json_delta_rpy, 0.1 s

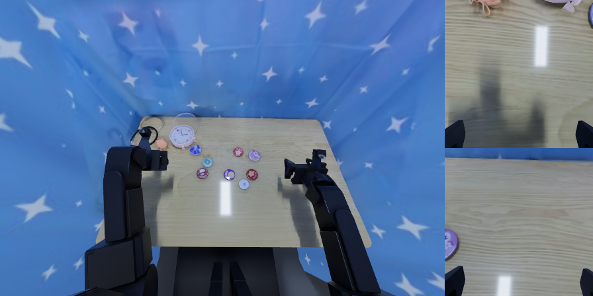R 442 -266 119, 86 0 -50, 0 -100 -1, 82. L 442 273 120, 34 0 -94, 1 -100 0, 80. Base. Camera 218 27 612, 50 -1 -87, -1 -100 1

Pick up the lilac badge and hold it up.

{"base": {"forward": 4.9, "left": 0.0, "turn_left": 0.0}}
